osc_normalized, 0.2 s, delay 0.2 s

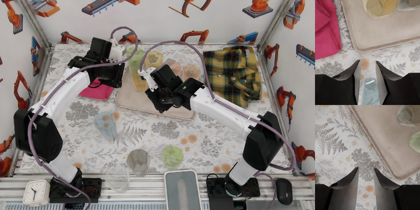R 285 -19 170, 43 40 -81, 71 -70 3, 25. L 379 151 182, 51 -30 -81, -41 -91 8, 25. Camera -166 -4 960, 49 -1 -87, 0 -100 1

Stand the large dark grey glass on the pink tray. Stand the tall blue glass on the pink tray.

[-0.168, 0.066, 0.016, 0.018, 0.014, 0.046, 0.38, -0.135, 0.070, 0.017, 0.007, -0.006, 0.025, 0.36]
